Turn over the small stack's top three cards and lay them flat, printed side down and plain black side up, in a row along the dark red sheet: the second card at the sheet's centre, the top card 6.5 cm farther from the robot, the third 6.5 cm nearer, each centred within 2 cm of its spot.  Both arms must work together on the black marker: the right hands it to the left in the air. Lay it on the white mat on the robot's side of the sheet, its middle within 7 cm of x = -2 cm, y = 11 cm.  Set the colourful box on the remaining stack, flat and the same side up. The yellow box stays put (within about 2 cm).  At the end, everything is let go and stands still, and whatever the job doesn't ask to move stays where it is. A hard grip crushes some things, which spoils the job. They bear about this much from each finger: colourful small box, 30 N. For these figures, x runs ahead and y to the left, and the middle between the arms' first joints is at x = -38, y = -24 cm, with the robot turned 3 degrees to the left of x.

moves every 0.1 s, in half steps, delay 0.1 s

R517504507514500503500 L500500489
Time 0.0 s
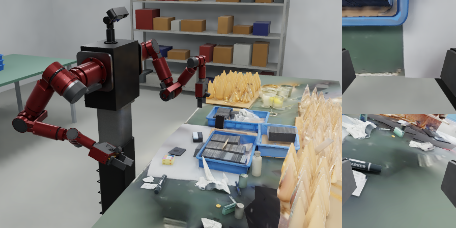C520 R457684594587537467476473407078e333655635 L549684793502600499467500406077e507663810

R533508514526500508500 L502500476499500498500
R555506523536498511500 L503498461499502496500
R567508527547498513500e574546344 L503498454499502496500
R573502527548498510500e593540350 L502498453499502496500
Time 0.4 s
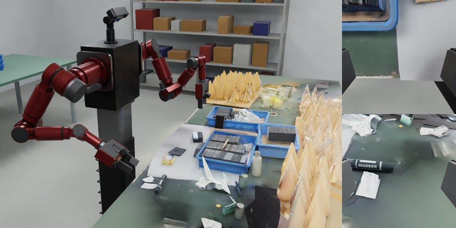C520 R466687598583552479476498403078e341661619 L550683787504600499466500406077e507663807

R572502523545498512500 L502498453498502494500
R567502521545498512500 L501498451
R562500520546500511500 L501498451497502497500
R554500515546504511500 L504498452
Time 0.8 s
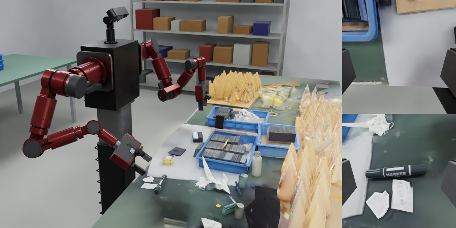C520 R479690604577564501475531408078e360667598 L550683777508600497465500406077e506662802

R549500512546504511500 L502498453499502496500
R537502508532522518500 L502496453498502494500
R528500501517538524500 L502498453
R527496511514540522500 L502498453499502496500
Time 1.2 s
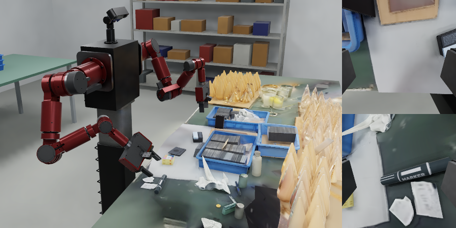C520 R486692605567574506455547424078e379670595 L551683767510599496465500406077e506661797

R523498511513540525500 L503498450498502494500
R521496512515540524500 L501498451
R519494510515540524500e609508548 L502498453499502496500
R514496510513540525500e603500550 L502496453498502494500
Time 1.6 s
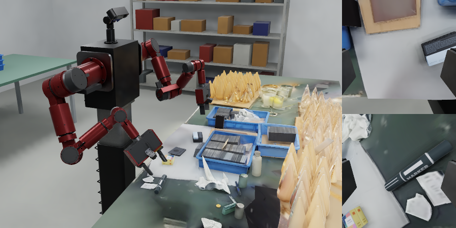C520 R488693606548588494422540452078e403673603 L552682756514599494463500407077e506659792

R515496512515542524500 L502496453
R512496509516542526500 L502498453499502496500
R511496507516542526500 L502498453498502494500
R511496507513540525500 L502498453
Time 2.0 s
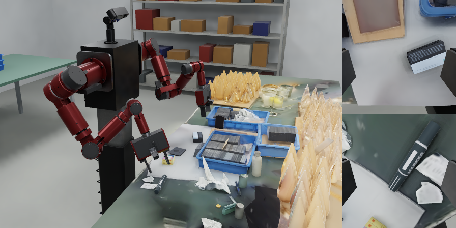C520 R489693607529595492406527481078e419671610 L552682747517598493463500407077e506657788

R509498507513540525500 L502496453499502496500
R509498507516542526500 L501496461
R509498507516542526500 L501498472499502498500
R508498505512532521500 L501498485
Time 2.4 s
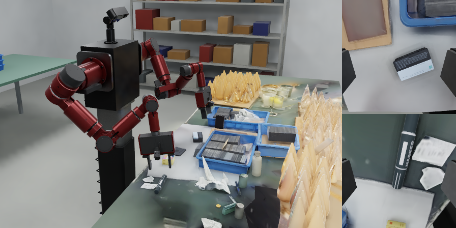C520 R490693608505600498402505517078e432664614 L553682739519598492462500408077e505655784

R506498504507522514500 L501498496
R503498503505510507500
Le492502495
Le492502495
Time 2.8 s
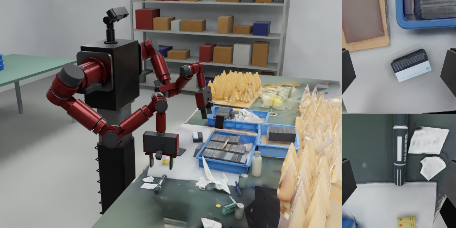C520 R491693609500600500403500523078e437662615 L553681739519598492462500408077e505654783

hold
hold
hold
hold
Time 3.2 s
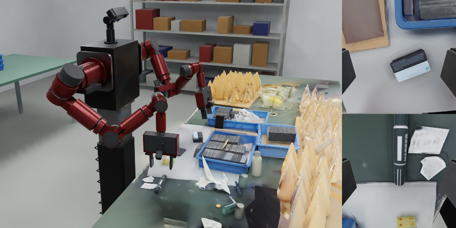C520 R491693609500600500403500523078e437662615 L553681739519598492462500408077e505654783

hold
hold
R502516506500502500473
R502532512500502500473
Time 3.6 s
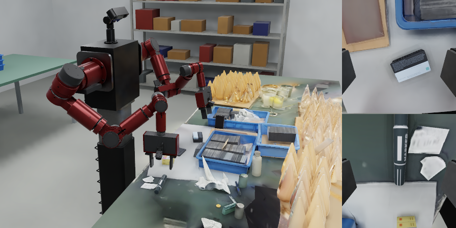C520 R491694609501600500403500524063e436662616 L553681739519598492462500408077e505654783

R501550521498502501487
R502560525
R502564525
R502564525
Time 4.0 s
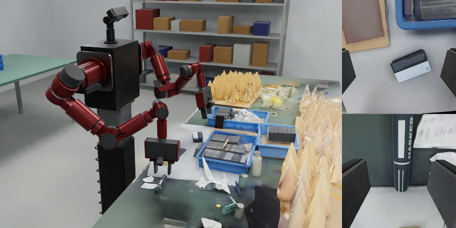C520 R493707614501600500403501525052e432666619 L553681739519598492462500408077e505654783

R499554515
R496542506
R498526501
R497516499
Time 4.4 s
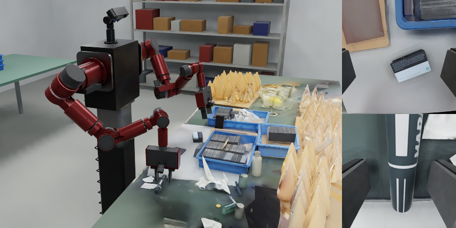C520 R493715616500600500403500525052e430667620 L553681739519598492462500408077e505654783

R499508498
hold
hold
hold
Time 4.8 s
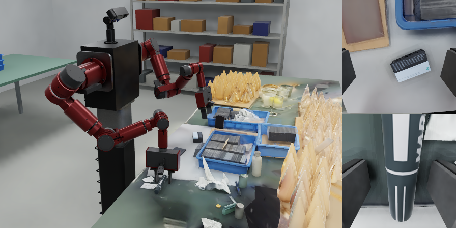C520 R493716616500600500403500525052e429668620 L553681739519598492462500408077e505654783

R500500500500502500466
R500500500500502500466
R500500500500500500482
hold
